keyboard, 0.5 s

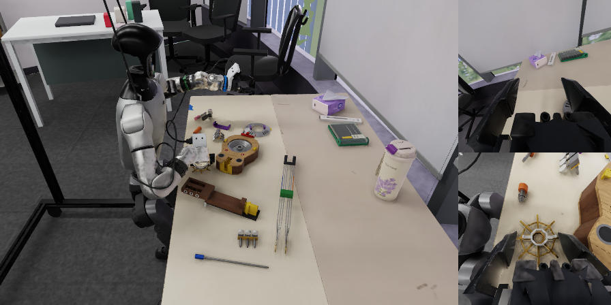R -107 752 966, -8 71 70, 99 0 11, 69. L 95 591 1299, 97 14 22, 17 29 -94, 69. Camera 768, 0 59 81, 100 0 0

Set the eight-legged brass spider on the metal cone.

R> r2 x36 L> x1
